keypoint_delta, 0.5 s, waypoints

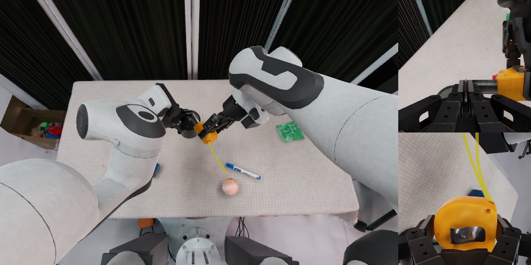R 48 658 247, -59 71 -38, -60 -70 -38, 65. L -25 617 299, 59 70 40, 53 3 -85, 3. Camera 847, 2 93 36, 100 -3 0

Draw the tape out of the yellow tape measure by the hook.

R549500424474472488522528518 L454496579494502505498503497
